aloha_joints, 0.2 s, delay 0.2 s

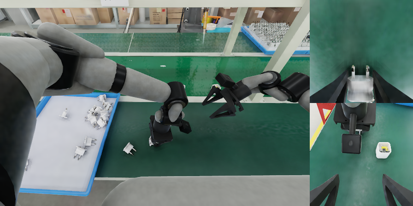R joints 0 65 0 -129 23 11 -82, 418 -130 134, -16 77 -61, 98 21 0, 60. L joints -73 17 -96 -96 57 70 -9, 366 56 14, -3 19 -98, -99 -13 0, 33. Torso joints 570. Base. Camera 64 59 539, 69 0 -72, -1 -100 -1
[-1.268, 0.298, -1.680, -1.684, 0.994, 1.229, -0.165, 0.37, 0.002, 1.134, 0.006, -2.257, 0.398, 0.190, -1.427, 0.66, 0.570, 0.000, 0.000, 0.000]

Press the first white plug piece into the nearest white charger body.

[-1.367, 0.503, -1.677, -1.860, 0.909, 0.976, -0.291, 0.00, -0.054, 1.089, -0.088, -2.201, 0.355, 0.186, -1.427, 0.67, 0.570, 0.000, 0.000, 0.000]
